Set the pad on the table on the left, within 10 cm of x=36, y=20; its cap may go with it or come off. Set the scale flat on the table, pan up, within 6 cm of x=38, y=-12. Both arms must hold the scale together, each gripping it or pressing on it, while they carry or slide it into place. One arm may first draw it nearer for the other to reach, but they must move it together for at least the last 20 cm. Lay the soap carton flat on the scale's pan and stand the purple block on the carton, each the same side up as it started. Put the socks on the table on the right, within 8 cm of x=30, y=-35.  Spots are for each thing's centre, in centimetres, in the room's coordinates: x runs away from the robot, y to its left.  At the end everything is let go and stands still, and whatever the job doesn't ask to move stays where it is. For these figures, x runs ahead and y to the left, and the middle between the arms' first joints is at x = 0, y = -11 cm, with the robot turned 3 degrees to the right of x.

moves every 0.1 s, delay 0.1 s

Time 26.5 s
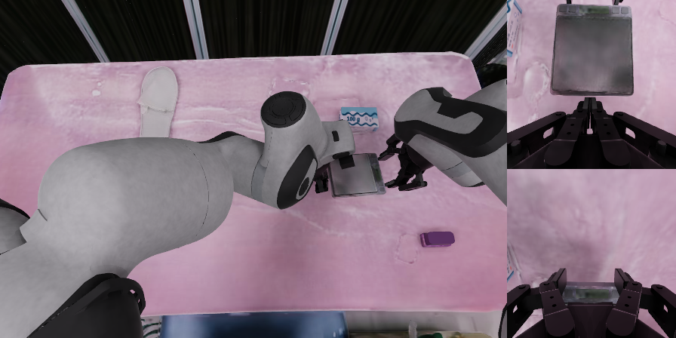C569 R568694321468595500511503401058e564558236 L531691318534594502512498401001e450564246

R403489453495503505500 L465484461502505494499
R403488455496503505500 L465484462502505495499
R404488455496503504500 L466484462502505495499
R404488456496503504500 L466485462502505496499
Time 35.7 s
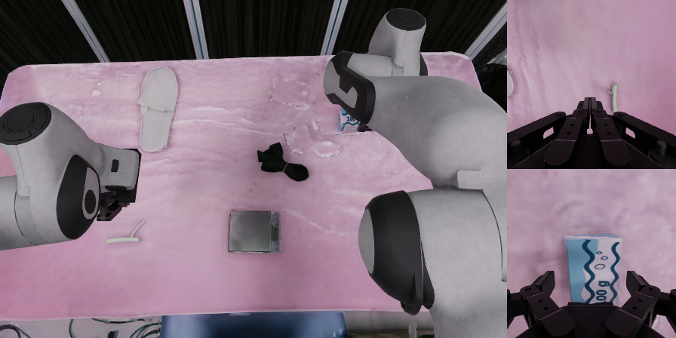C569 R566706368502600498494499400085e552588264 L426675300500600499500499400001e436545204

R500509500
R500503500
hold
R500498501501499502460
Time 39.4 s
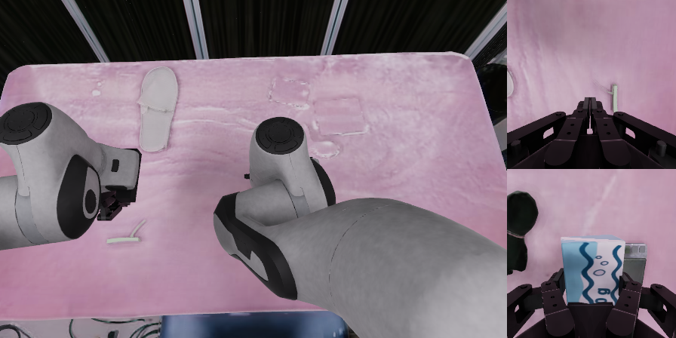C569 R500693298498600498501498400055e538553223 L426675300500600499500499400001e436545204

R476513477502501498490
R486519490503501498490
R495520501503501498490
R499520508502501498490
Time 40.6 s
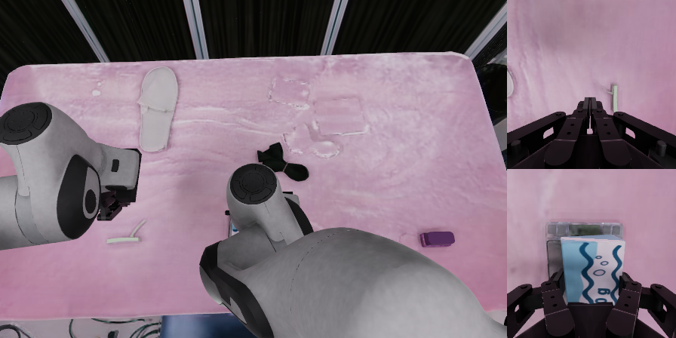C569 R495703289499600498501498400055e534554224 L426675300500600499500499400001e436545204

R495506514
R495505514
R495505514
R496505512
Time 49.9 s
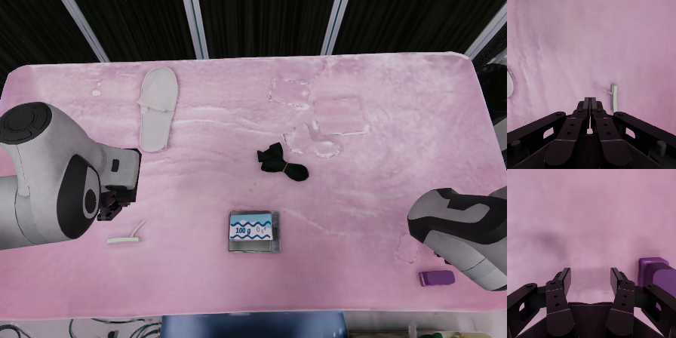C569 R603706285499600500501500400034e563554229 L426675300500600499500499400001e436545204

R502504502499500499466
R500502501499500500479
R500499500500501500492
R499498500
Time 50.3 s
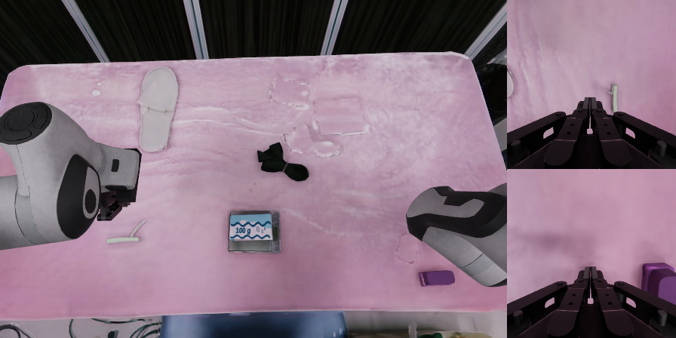C569 R603708285500600499501499400001e564555231 L426675300500600499500499400001e436545204

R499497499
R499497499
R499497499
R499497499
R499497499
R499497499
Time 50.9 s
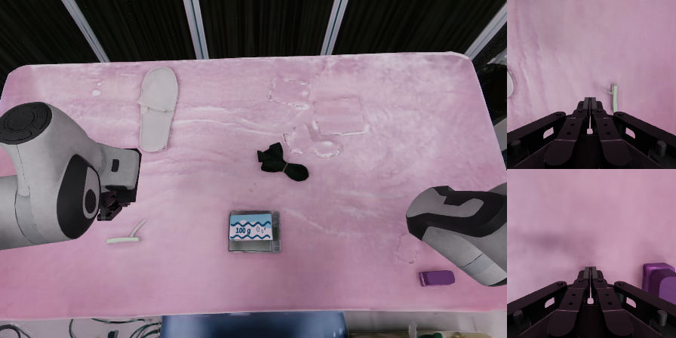C569 R603708285500600499501499400001e564555231 L426675300500600499500499400001e436545204

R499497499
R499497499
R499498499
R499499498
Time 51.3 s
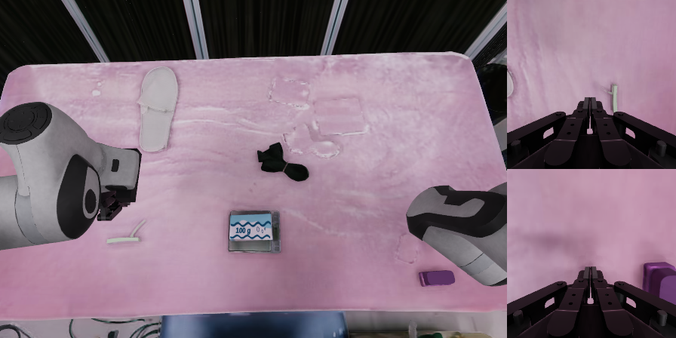C569 R603708286500600500500500400001e564555231 L426675300500600499500499400001e436545204

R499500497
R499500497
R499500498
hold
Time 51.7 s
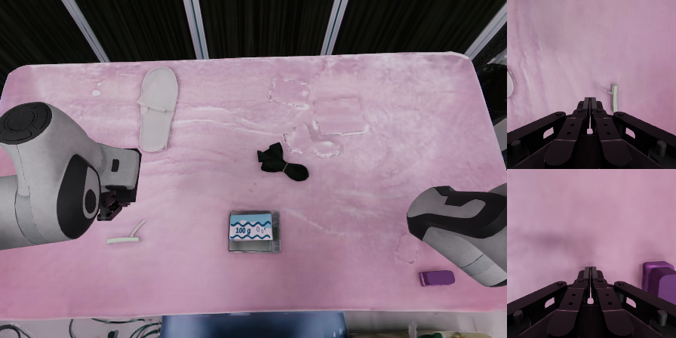C569 R603708285500600500500500400001e564555230 L426675300500600499500499400001e436545204

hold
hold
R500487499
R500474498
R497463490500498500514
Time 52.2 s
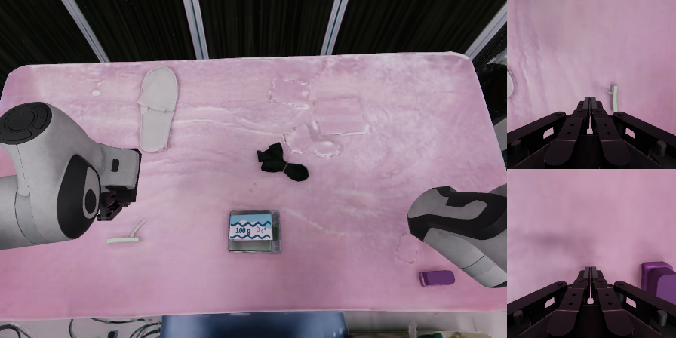C569 R604706285501600500500500400001e564553227 L426675300500600499500499400001e436545204

R492457484500498501506
R486460473500497502531
R483465464500497502520
R482474458501497502540
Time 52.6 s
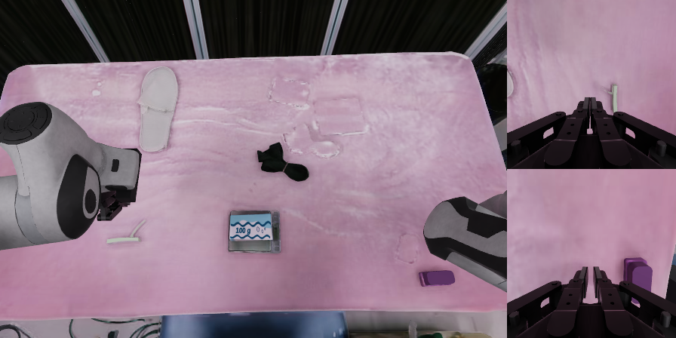C569 R604695280501600499502499400021e565548212 L426675300500600499500499400001e436545204

R483480455501497501536
R486488456501497501531
R489494459501497501520
R493497473500498501509
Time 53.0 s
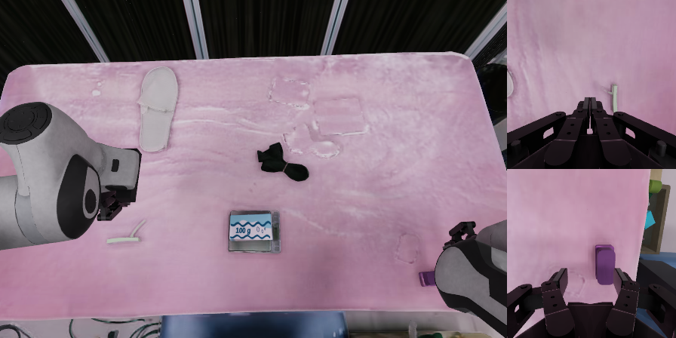C569 R599691267500600500505500400063e566545195 L426675300500600499500499400001e436545204

R496499485
R500499495
R503499498
R504499499
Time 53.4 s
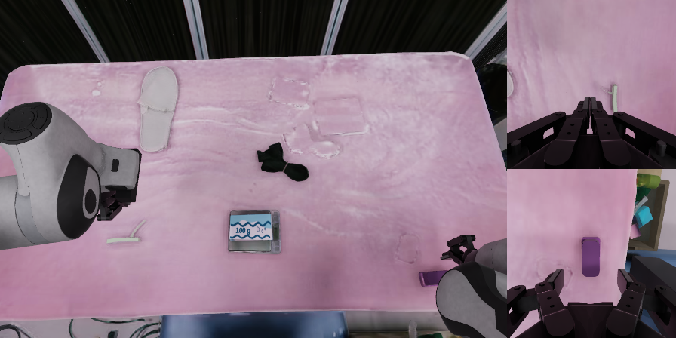C569 R597690263498600501505501400064e566545189 L426675300500600499500499400001e436545204

R504499499
R504499499
R504499500
R504499501
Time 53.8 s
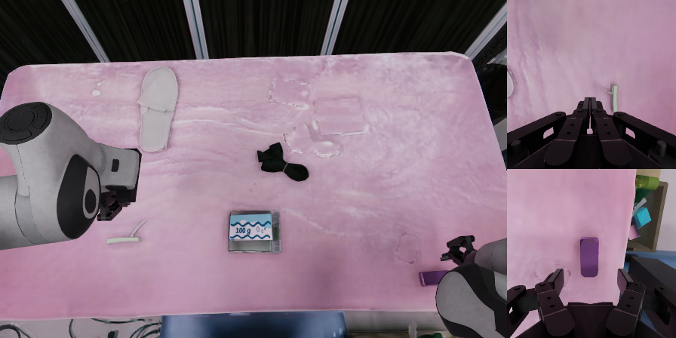C569 R598690263499600500507500400064e566545189 L426675300500600499500499400001e436545204

R503499501
R502500501
hold
hold
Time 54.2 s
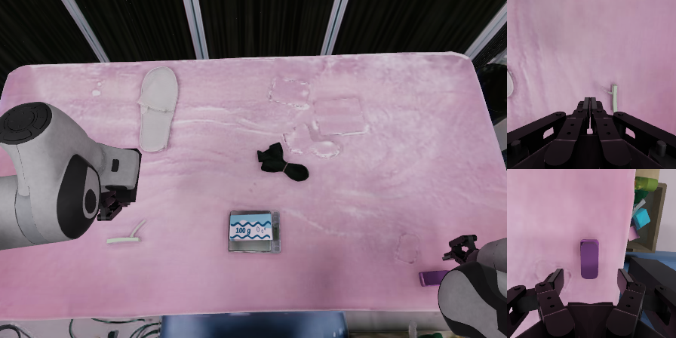C569 R598690263499600500506500400064e566545190 L426675300500600499500499400001e436545204

hold
R500508500
R501515500
R501522500
R501528502
R500532502
R499533502
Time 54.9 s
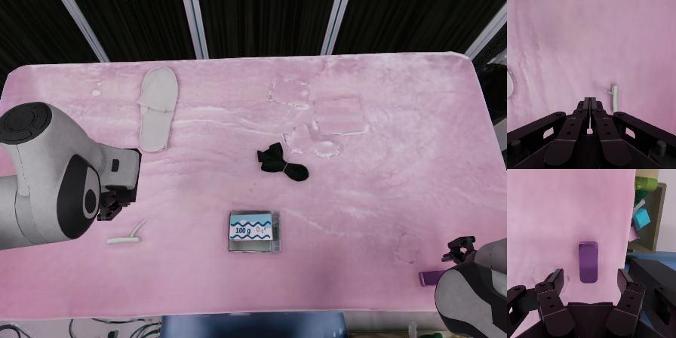C569 R599694263499600499505499400064e567546196 L426675300500600499500499400001e436545204

R500533502
R502532501
R504530501
R506528502500499497500
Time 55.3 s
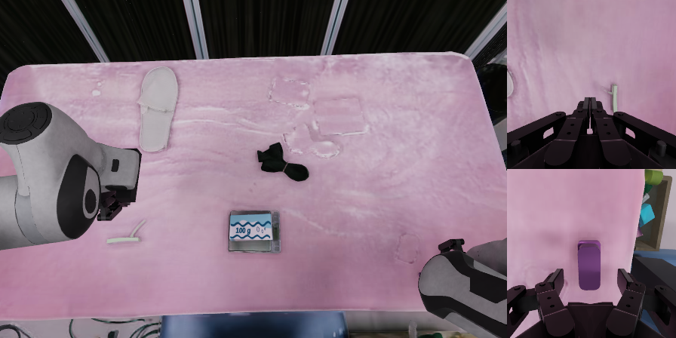C569 R597702263497600500505500400064e566547208 L426675300500600499500499400001e436545204

R506521503500498497500
R506515503500498497500
R507509502500499497500
R508505501
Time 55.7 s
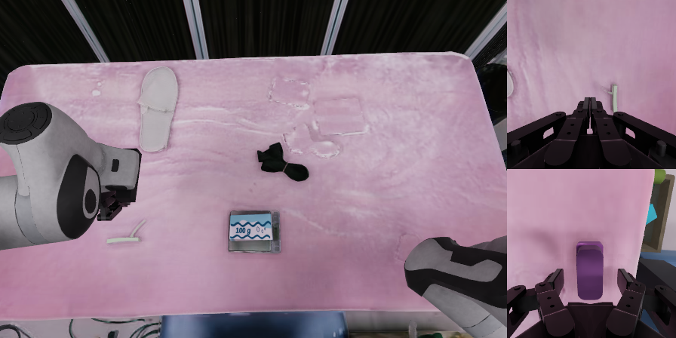C569 R597707263498600499506499400064e564549216 L426675300500600499500499400001e436545204

R508502500501500498460
R508502500501500498460
R507502499501499498460
R505502499500499499460
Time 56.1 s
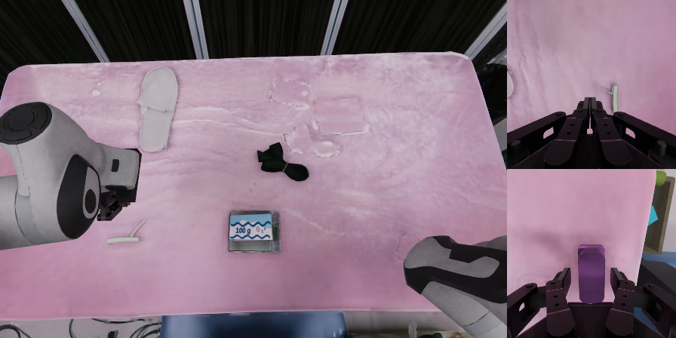C569 R598707264499600500506500400034e564549218 L426675300500600499500499400001e436545204

R503502499500500499466
R502501498500500500471
R502501498500500500471
R501501498499500500471
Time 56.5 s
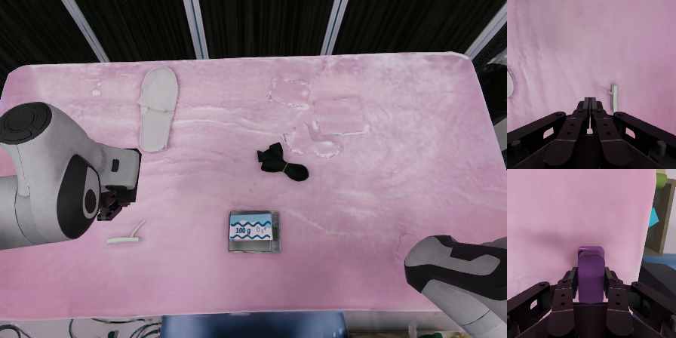C569 R599707264499600500506500400029e564549218 L426675300500600499500499400001e436545204

R500501499
R500501499
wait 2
R498485499
R496469500
R476452506e512485411
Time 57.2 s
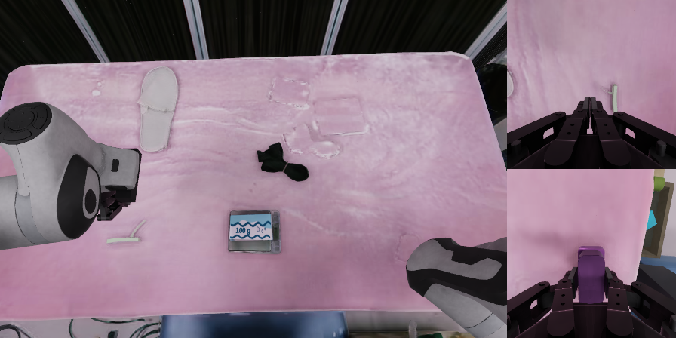C569 R601707262502600497508497400029e565548214 L426675300500600499500499400001e436545204

R454436515503502503490e508486388
R429436523506503504490
R416442526507502504490
R408459522506502503490
